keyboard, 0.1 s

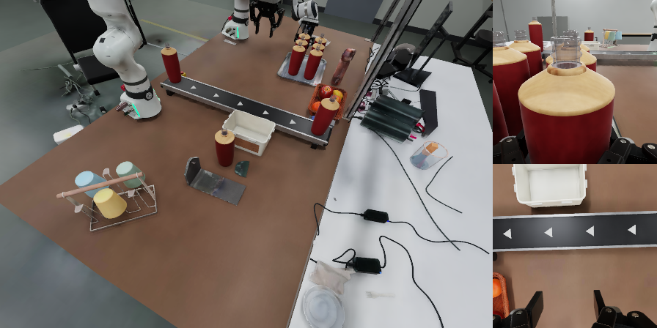R 97 372 961, 0 100 0, -91 0 42, 60. L 434 661 1534, -35 25 -90, -93 0 36, 77. Camera 772, 5 81 59, 100 -6 0

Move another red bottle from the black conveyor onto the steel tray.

R> x1 L> a1 f1 i1 z12
